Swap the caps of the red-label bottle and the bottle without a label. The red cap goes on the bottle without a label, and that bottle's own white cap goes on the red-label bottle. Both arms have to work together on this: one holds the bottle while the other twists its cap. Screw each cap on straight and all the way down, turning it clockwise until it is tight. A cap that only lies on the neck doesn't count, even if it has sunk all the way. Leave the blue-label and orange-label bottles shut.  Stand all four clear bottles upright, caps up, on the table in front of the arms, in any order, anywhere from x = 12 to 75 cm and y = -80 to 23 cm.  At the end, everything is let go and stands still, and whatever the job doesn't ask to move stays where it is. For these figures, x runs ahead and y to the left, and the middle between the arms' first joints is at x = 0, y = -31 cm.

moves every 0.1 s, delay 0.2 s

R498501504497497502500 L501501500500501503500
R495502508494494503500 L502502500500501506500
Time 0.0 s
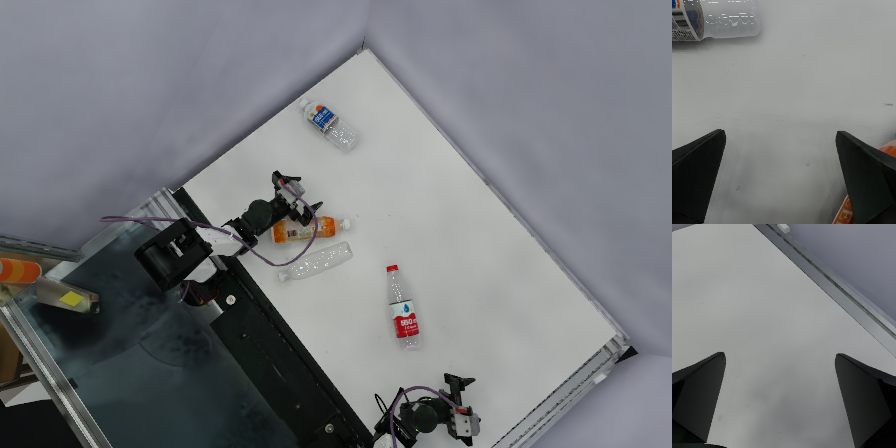C580 R587790189598514512511503401092 L480798327573523564567495426092

R489503518486487508500 L503502499500503513500
R484500526480481510500 L506498500502506518500
R476497535474474513500 L507492499502509525494
R472497538469469516500 L504494496500511531494
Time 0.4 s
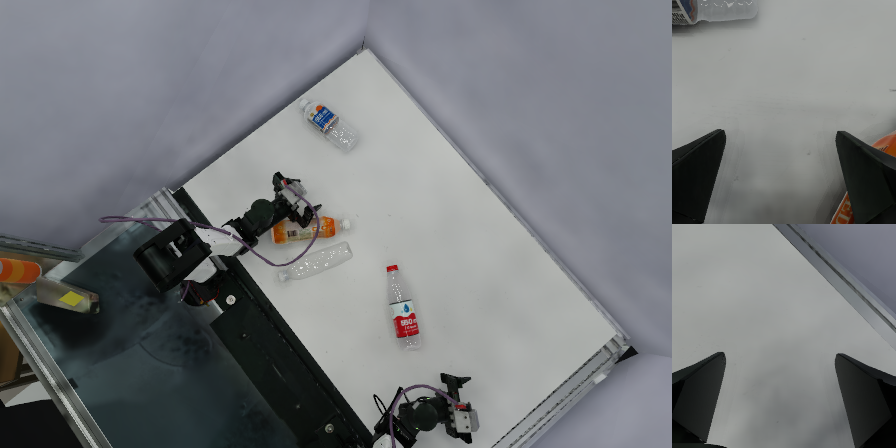C580 R584793190597521516517497401092 L480801326572530562566498425092

R465503536465467520500 L498498491497513536492
R461508532462465522500 L493501487494514539500
R458510530461465524500 L488503482490515541494
R456509528461465525500 L485502477487516542500
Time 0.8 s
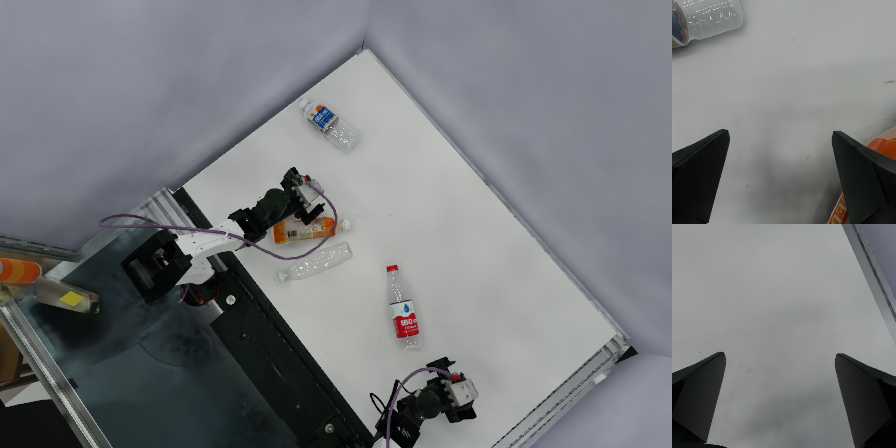C580 R577790202586539534545479413092 L484796326570546555556513418084

R457509529461465527500 L485502472482516543494
R458510529460465527500 L483506468478516545500
R459510528461466527500 L480510459474515547500
R459509527461466527500 L475510452471514547500
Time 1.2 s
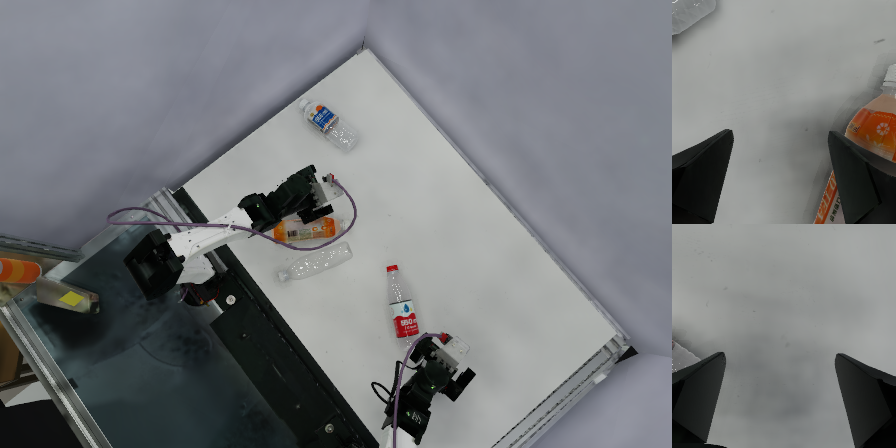C580 R567790214561568541575468442092 L485792322556572541539521410078

R458507524462465526500 L470507446472511545500
R457506522463465526500 L465502443474509542500
R457504514465466525500 L463498449480506535500
R457502507467467523500 L465493457485504528500
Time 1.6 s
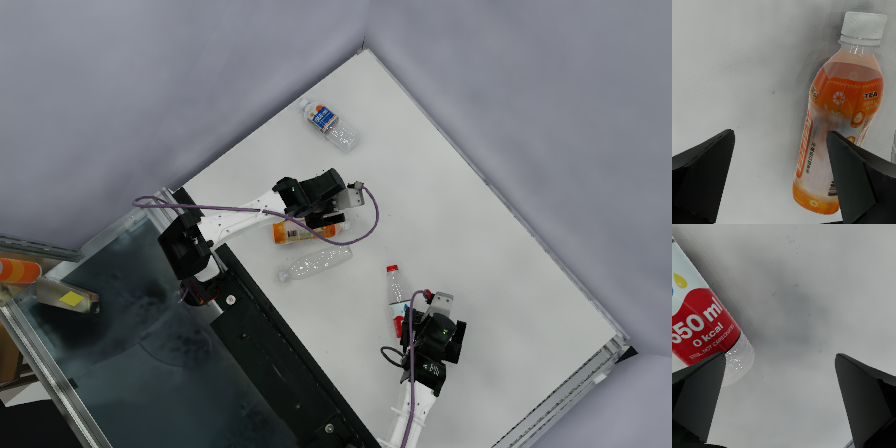C580 R559792228530591529595475480092 L485794313526595516520511403077

R464499497473473519500 L472492472490501518500
R470496490478479516500 L481492483494500511500
R479494485485487511500 L488494491496499507500
R486492486491492507500 L493494494497499504500
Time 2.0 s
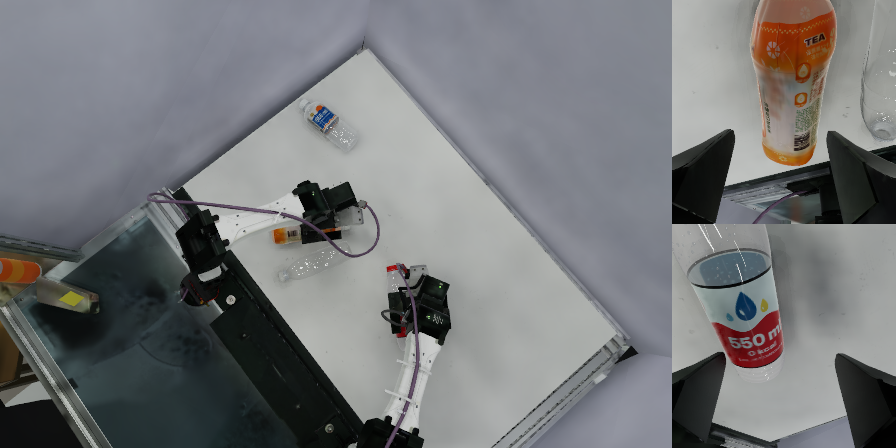C580 R550795236507599508599492513092 L479794302504600503513503401077

R490493489494495505500 L495495495497499503500
R493493493496496503500 L496495496498499503500
R494493495498497503500 L497496496498499502500
R495493497498497502500 L498498497
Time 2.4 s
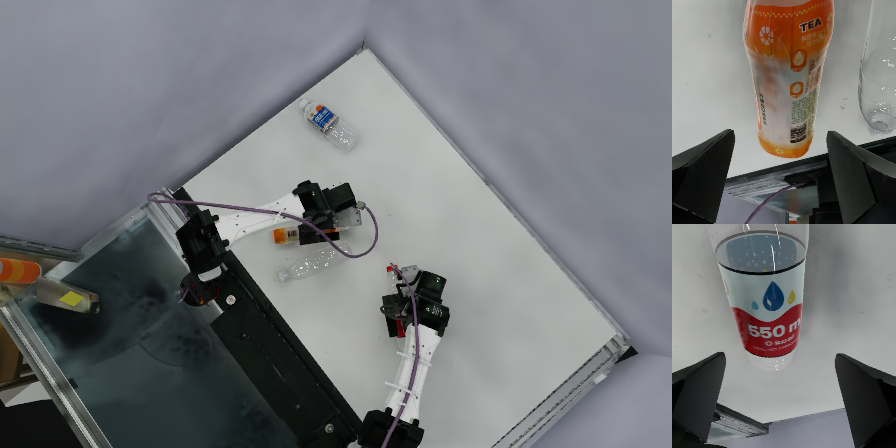C580 R547794234501600500598499519092 L477793301501600502513502401077

R496494498499498502500 L498499497
R497496499
R498499499
hold
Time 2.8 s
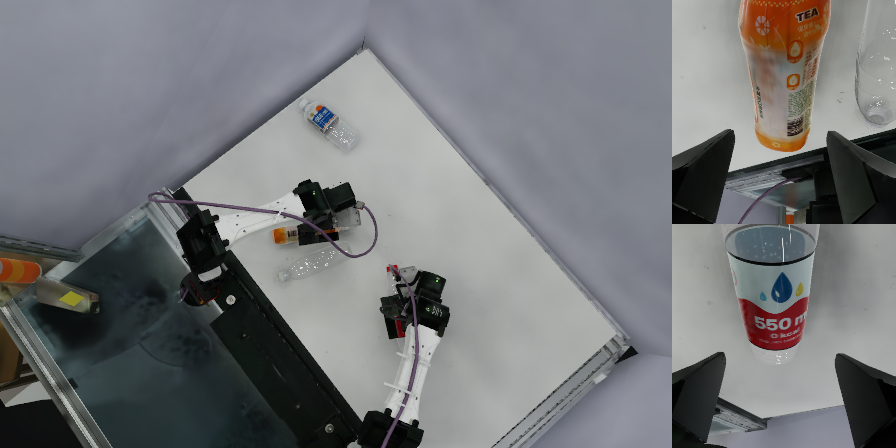C580 R546793233499600499598501522092 L476792300499600500514501401077

hold
hold
hold
hold
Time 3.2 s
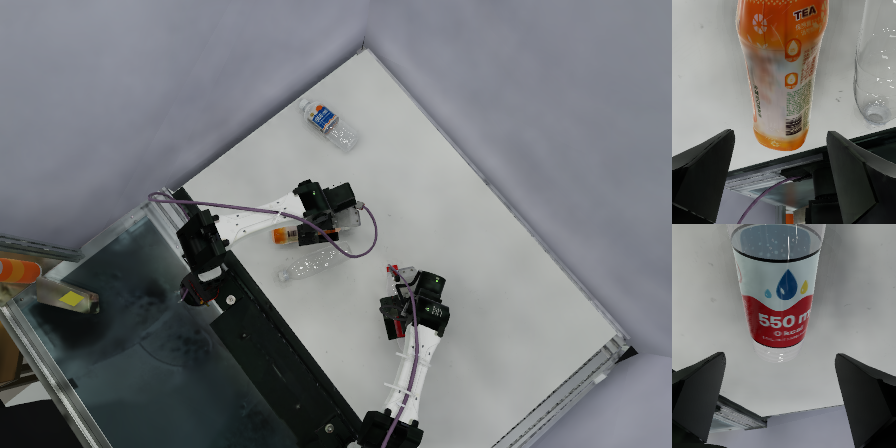C580 R546793232499600498598502522092 L476792300499600500514500401077

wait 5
R500504501 L501504501
R500508501 L501508500
R500517501 L501517499
R499525500 L501526499
R498535499499502500500 L498537498
R498540500 L498543498
R499540501 L499541498
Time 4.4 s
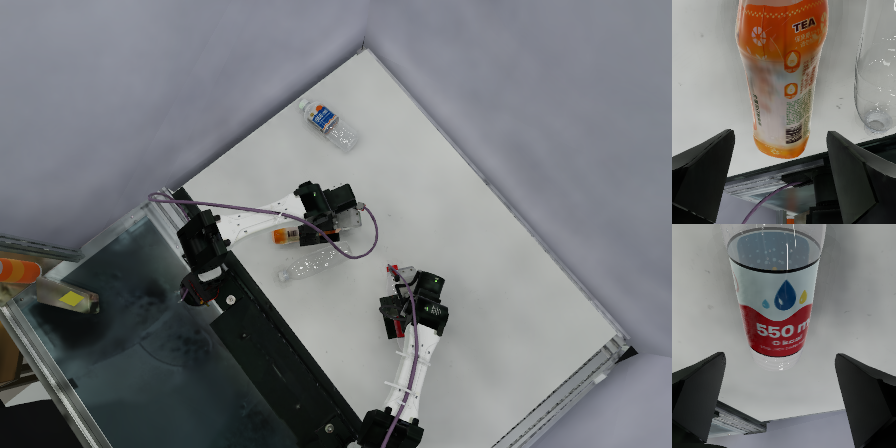C580 R546796233499600499598501522092 L477795300500600500514500401077

R499537501 L500536499
R500529502 L501528500
R500522502 L500522500
R500515501 L499515500
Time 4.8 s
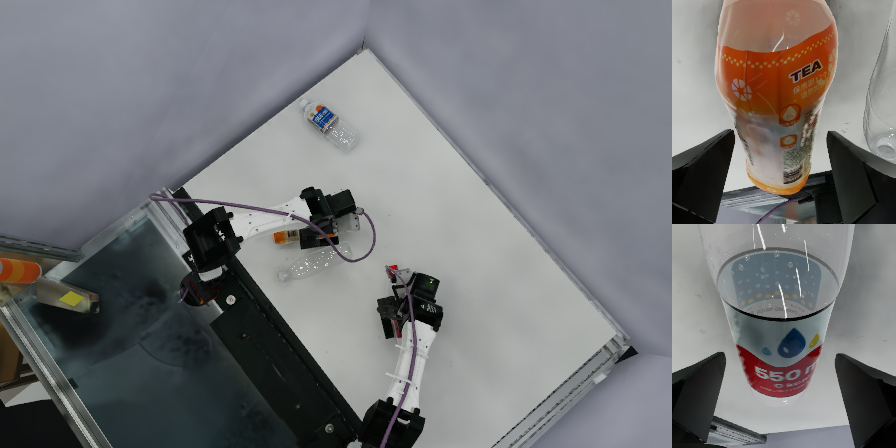C580 R545806232498600498597502522092 L476805299498600500514500401077

R499511499 L498511500
R498508497 L496508499
R497508496 L494508498
R497506496 L494508498
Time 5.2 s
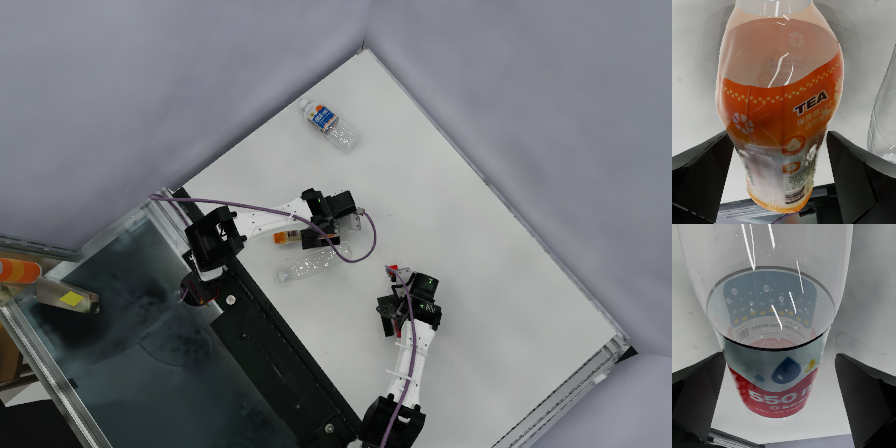C580 R546809233499600500597501522092 L478808300500600501514501401077

R498504497 L493508498
R500502499 L494506498
L496504499
hold
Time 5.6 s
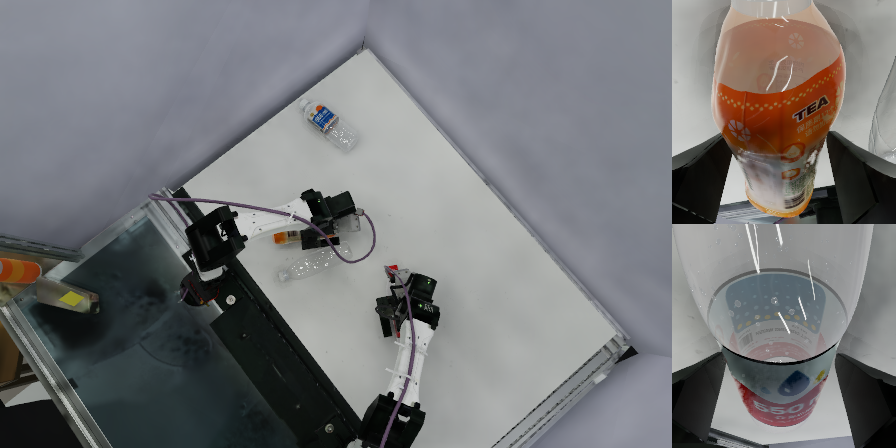C580 R545810233499600499598502521092 L477809300500600500514500401077

hold
hold
hold
R501499500500500500460 L499500500500501501460
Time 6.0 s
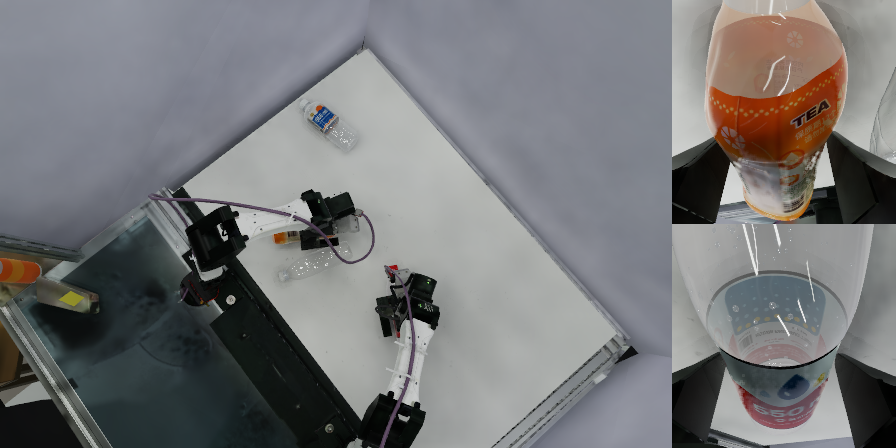C580 R545811233499600499598502521092 L477810299499600500514500401077

R501499500500500500460 L499500500500501501460
R501499500500500500460 L499500500500501501460
R501499500500500500460 L499500500500501501460
R501499500500500500460 L499500500500501501460
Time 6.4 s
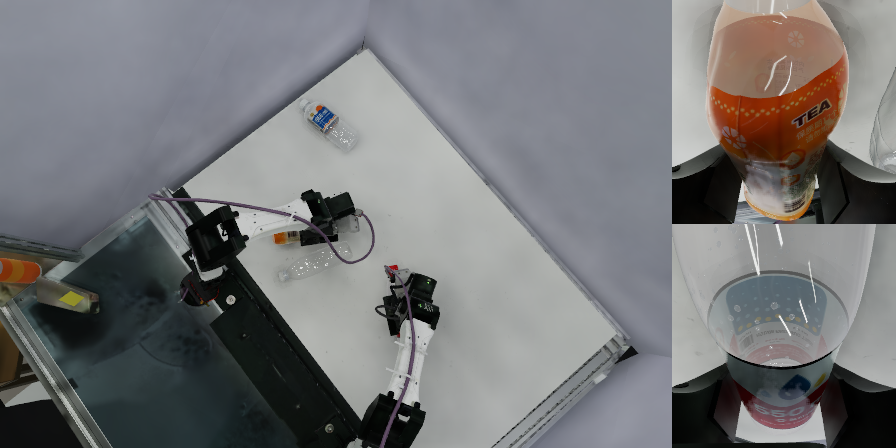C580 R545811233499600499598502521054 L477810299499600500514500401053

R501499500500500500460 L499500500500501501460
R500499500500500500460
R500493500 L500494501
R500488500 L501488501
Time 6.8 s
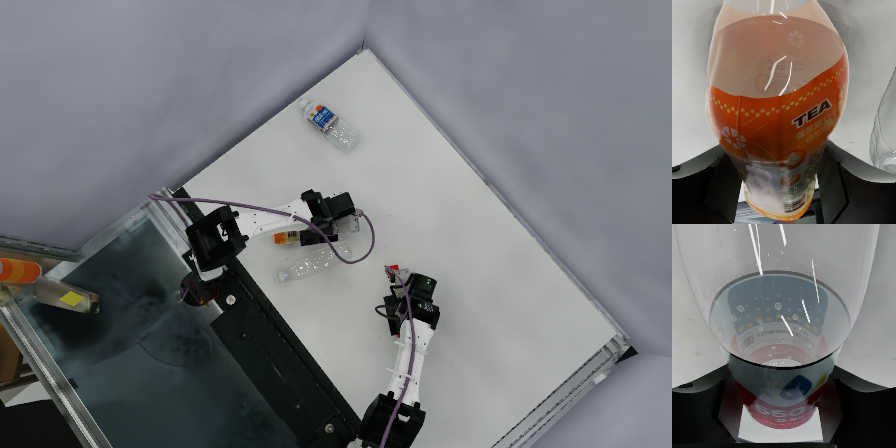C580 R545811233499600499598502521053 L477810299499600500514500401053

R501474501501499500490 L503475502501500499490
R501461503 L505461503501500498490
R502450507507495499490 L513453509504500491490
R502444508512491499490 L518448513506500484490
R503444511521484499490 L527452522512499474490
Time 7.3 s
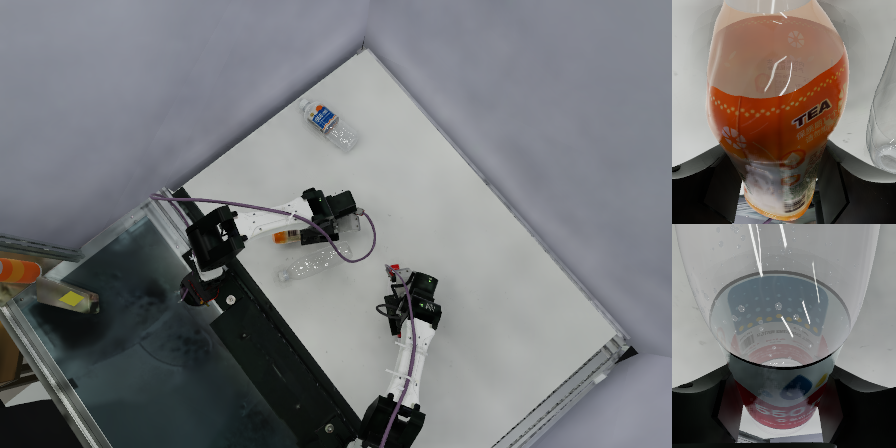C580 R545806233499600498598502521053 L478806300498600500514500401053

R504441517530478499490 L536454529516499465490
R506443522537473499490 L547459539520496457490
R508451523540470499490 L553466545522494453490
R507460526542467498490 L560467548523492451490
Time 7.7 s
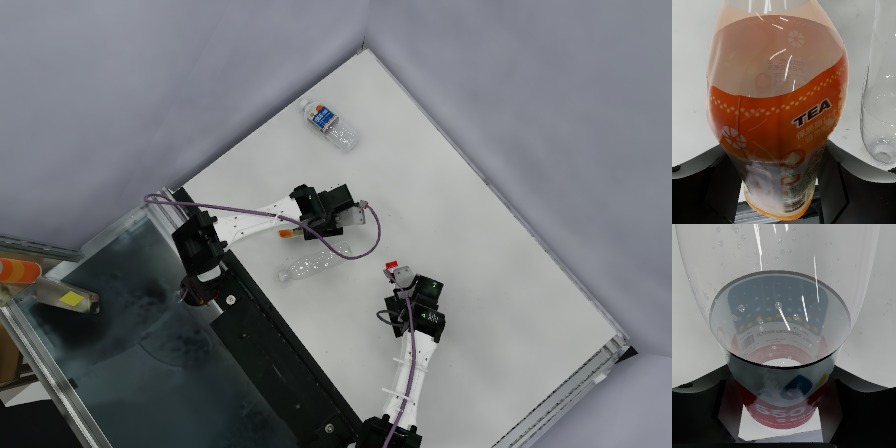C580 R545794235498599512595498532053 L483796304517598508515506401053

R505465529544465498490 L567462551524490448490
R502467530546464497490 L571453552523489445490
R501464531548463496490 L572444553522487443490
R499464530547465495490 L569438553521487442490
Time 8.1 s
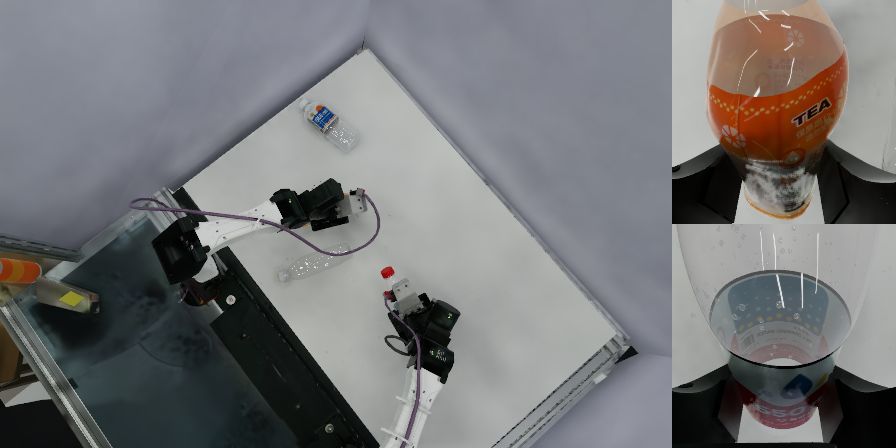C580 R548787237490590541584486552053 L494796313548584525524515404053

R496463528545467494490 L567434552519488442490
R494465524539472494490 L562439548517490444490
R493467520533477494490 L555446544514491446490
R494469516525484494490 L544455536512493451490
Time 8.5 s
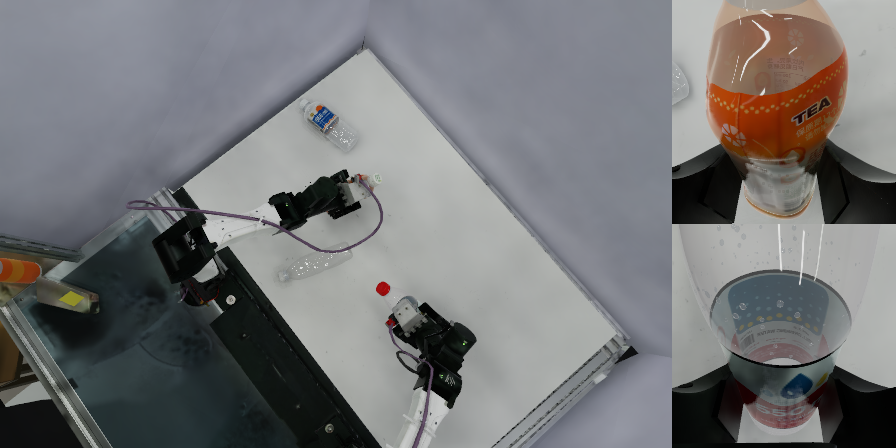C580 R549784241475572564569467564053 L510790324574553541540514410053

R494472512519489495490 L535458530511495454490
R495475509515492496490 L524463522510496462490
R496477506512494497490 L515472516509497470490
R496480504510495498490 L507477509507498478490
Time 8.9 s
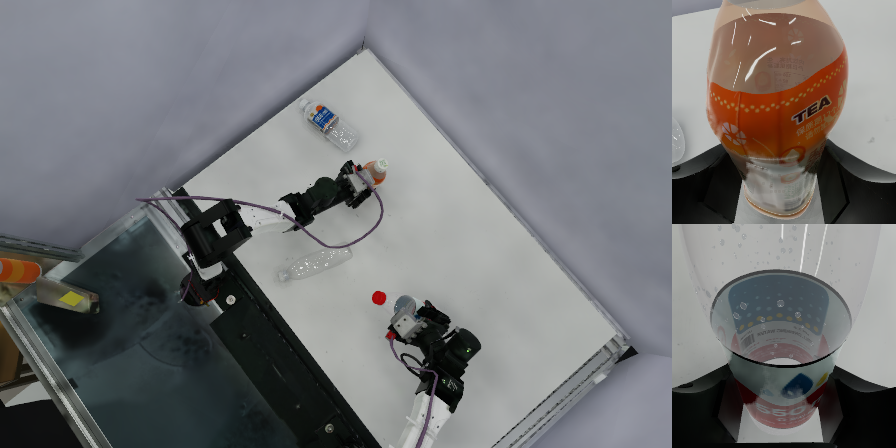C580 R549782244468562572560455566053 L523791333584524549550505413053

R497481503509496498490 L503481507506499484490
R498483502508497498490 L500481506504499488490
R498488502505498499490 L499481505503499490490
R499495501 L498482505503499492490
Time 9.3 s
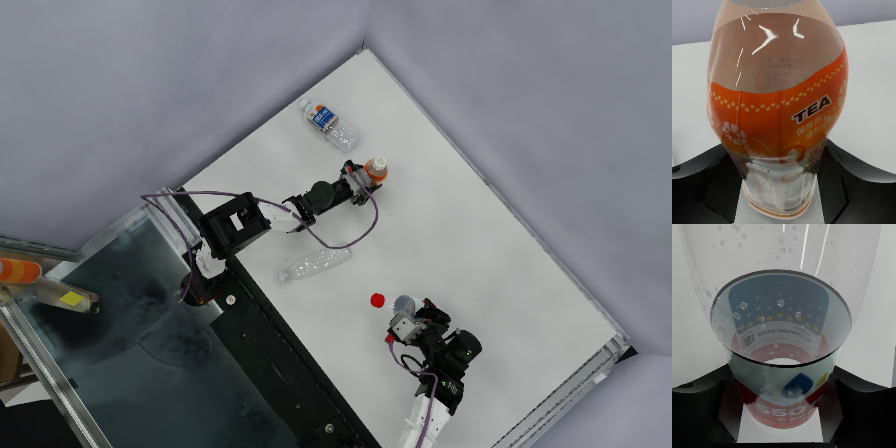C580 R548779245467558574558450565053 L526791335586509551551501414053

L498482505503499492490
R501503500 L498482505503499493490
R501504500 L498482505503499493490
R501504500 L499483505502499493490
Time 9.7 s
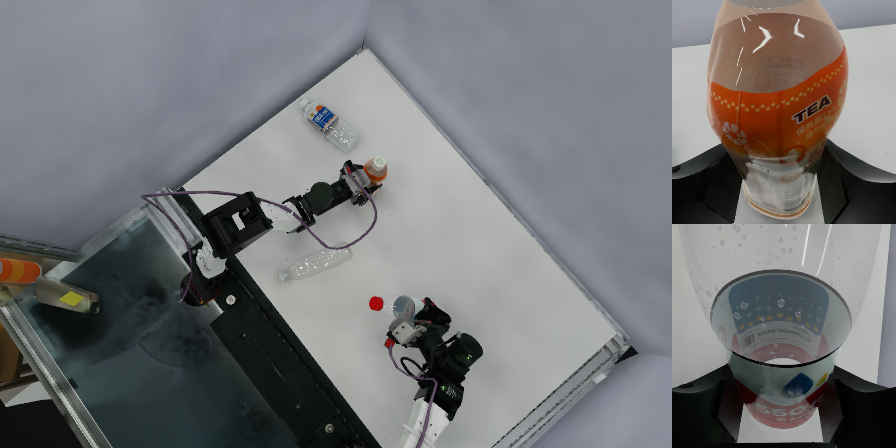C580 R548776246466555576556447563053 L526790335586508551551500414053

R501504500 L500484504502499494490
R501504500 L501486502502500495490
R501504500 L501490500502500497490
R501503500 L501493499
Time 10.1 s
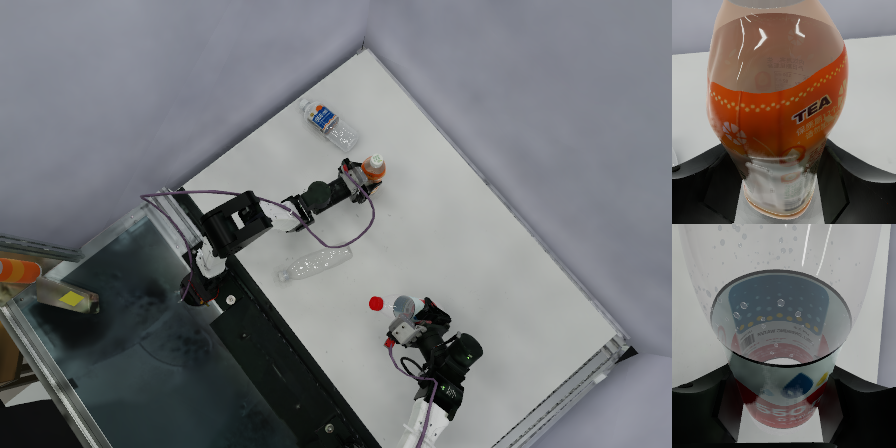C580 R548776246466555576556447563053 L525788336585504552552499415053

R501503500 L501496499
R501503500 L500498499
R501503500
hold
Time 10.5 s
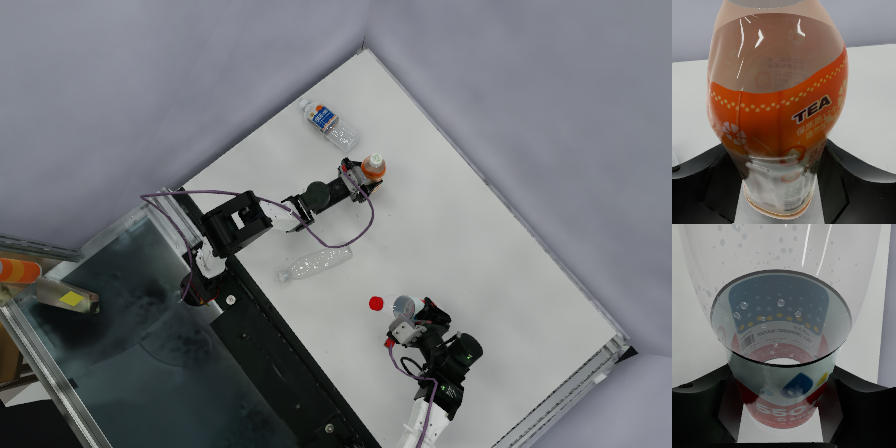C580 R548776246466555576556447564053 L526787337585501552552499415053

hold
hold
hold
hold
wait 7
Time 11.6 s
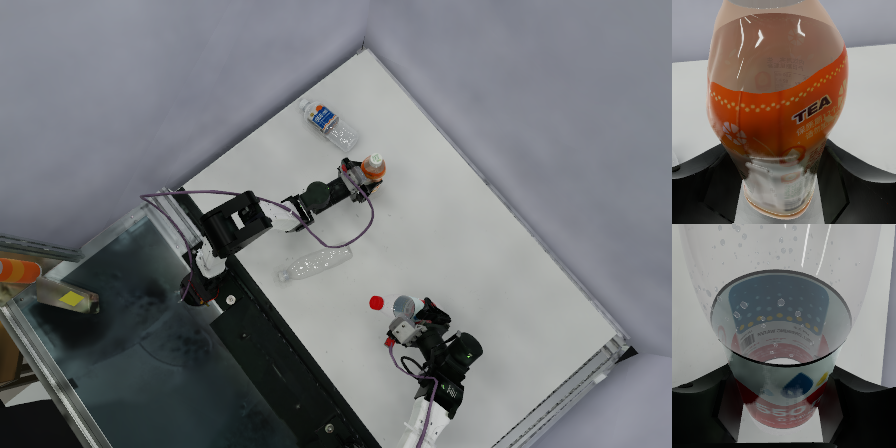C580 R548777245466556576556448564053 L526786337585501552552499415053

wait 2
L500503500
L500504500
L500508500
L500512500
L500514500
L501516501
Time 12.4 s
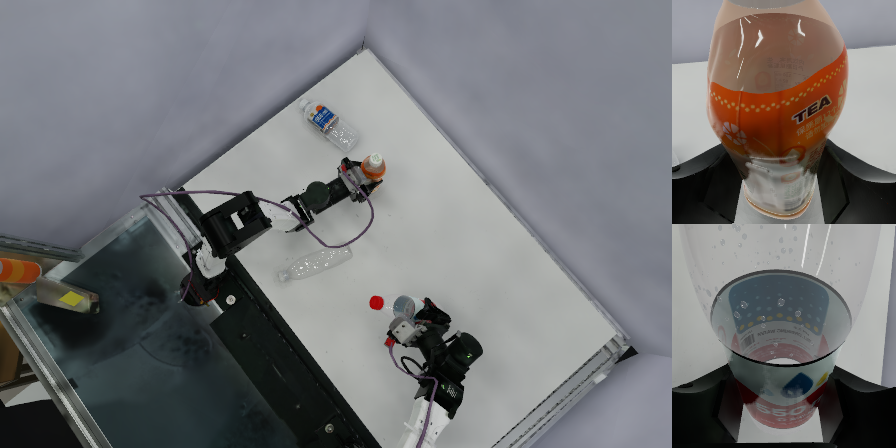C580 R548777245466556576556448564053 L525786337585501552552499415053

L501516501500500500514
L501517501
L501516500499500501507
L501514500499500501495
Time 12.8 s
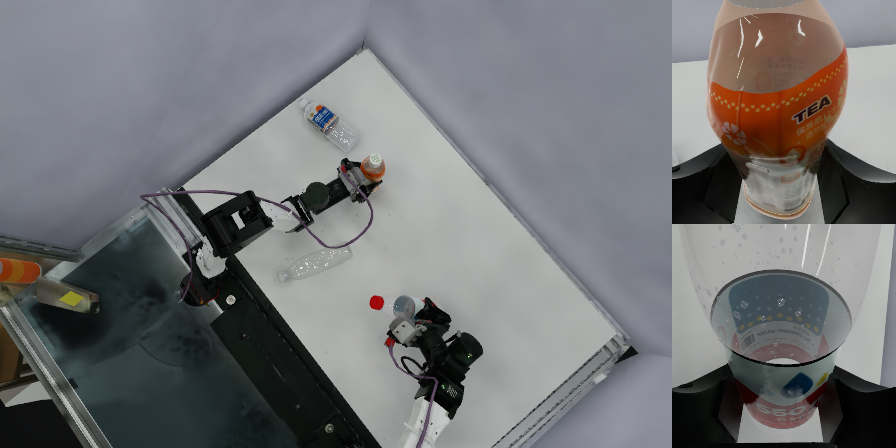C580 R548777246466556576556447564053 L525787336585501552552499415059

L501515500
L501516501499500501504
L501516501499500501532
L501516501499500501531
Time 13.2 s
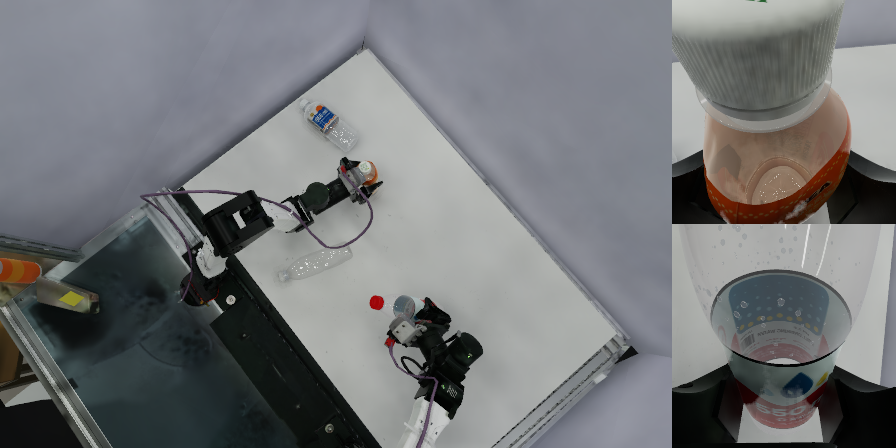C580 R548777246466556576556447564053 L525787336585500552552499415060

L498515498499500501520
L494514496
L482511489
L473505484
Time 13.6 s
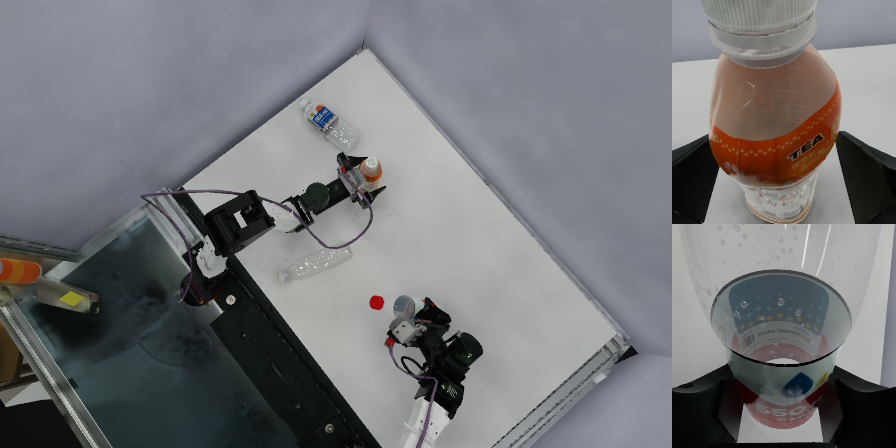C580 R548777246466556576556447564053 L525788336585500552552499415091

L461495476
L456479472503501497500
L464464464507504498500
L475460459511507501500
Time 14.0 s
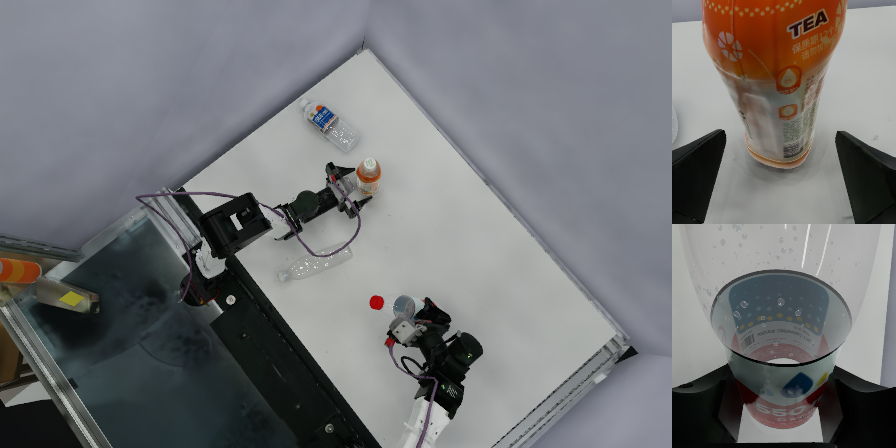C580 R548777246466556576556447564052 L515795330585508552552499415091

L493458449517513509493
L504466439521518519493
L509473433524523527488
L510480432527525533493
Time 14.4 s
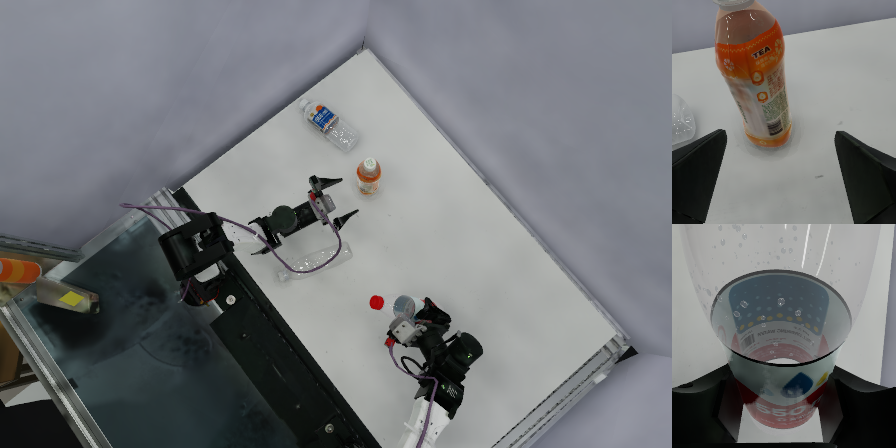C580 R548777246466556576556448564052 L507780317589500545545508411088

L510480433529527536489
L509480432531529537493
L504481431531532538488
L500482432532533538493
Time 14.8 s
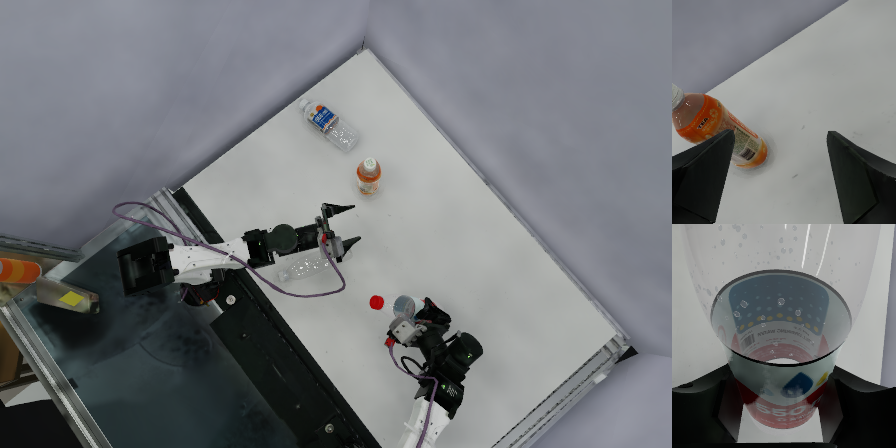C580 R548777246466556576556448564052 L512763295597508523518539410075

L496482431532534538489
L493480430532534537493
L492488432532531537489
L490499437532527536493
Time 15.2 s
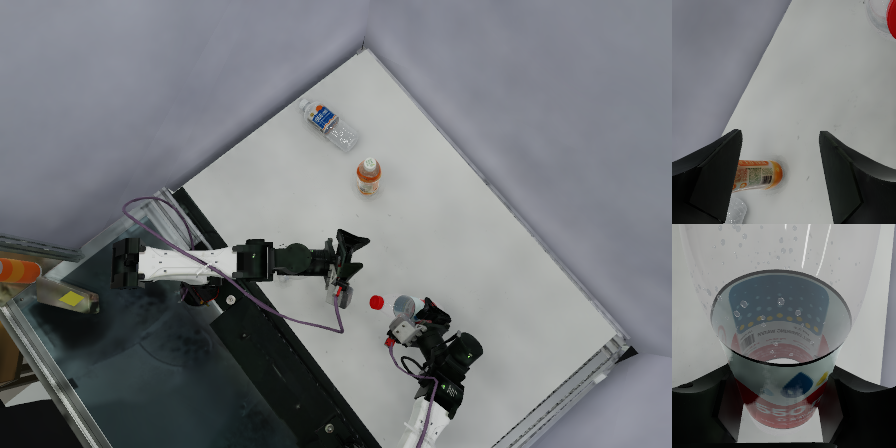C580 R548777246466556576556448564052 L515747272596528497479564426062

L486512455528519532494
L484517472525512526500
L485519493518505519500
L489516504512501513500
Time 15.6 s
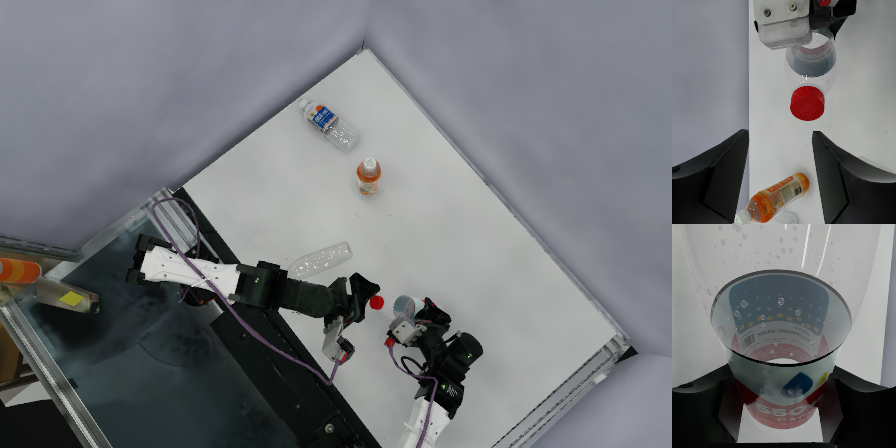C580 R548777246466556576556448564052 L516738250583552481445571456053

L493512507507499508500
L497508504504499506500
L500504502503499504500
L501503502502500503500
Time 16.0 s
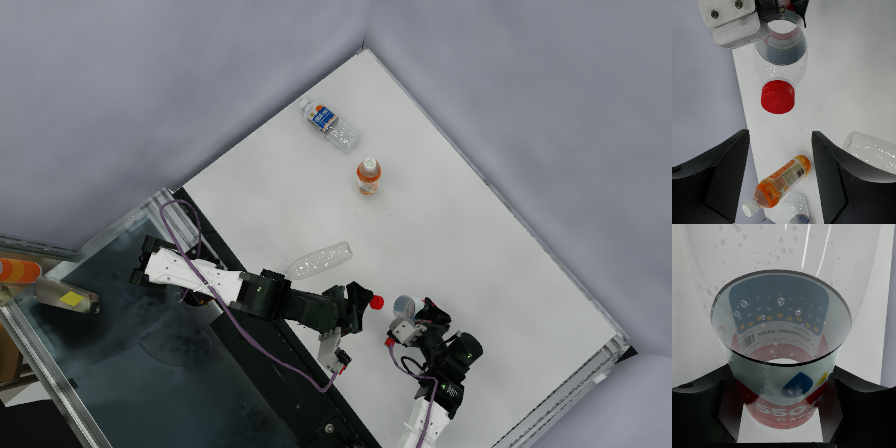C580 R548777246466556576556448564052 L513741249576563485437569465052

L501502501
L500503501
hold
hold
